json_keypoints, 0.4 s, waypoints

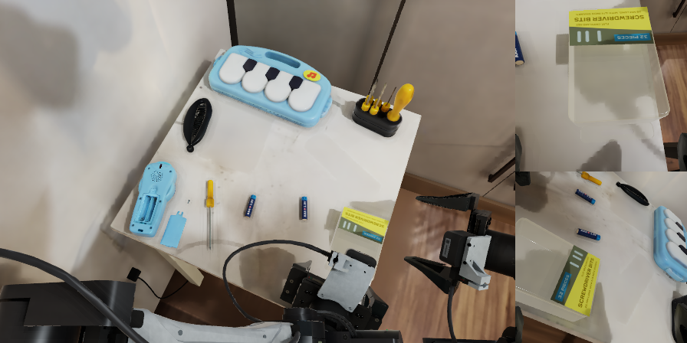R 191 -182 115, 39 82 -43, 82 -10 56, 98. L 118 -56 69, 66 -28 -69, -38 -92 1, 98. Camera 7 58 709, 43 3 -90, 4 -100 -2
{"right": {"points": [144.2, -279.7, 166.1, 141.8, -175.8, 81.8, 239.3, -187.4, 147.6]}, "left": {"points": [38.6, -21.8, 152.6, 95.3, -110.5, 70.1, 140.5, -1.3, 68.4]}}

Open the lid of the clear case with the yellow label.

{"right": {"points": [141.0, -274.9, 161.4, 134.1, -169.4, 79.5, 232.3, -178.6, 144.6]}, "left": {"points": [34.9, -32.6, 151.8, 95.6, -122.8, 73.9, 139.7, -13.2, 70.9]}}
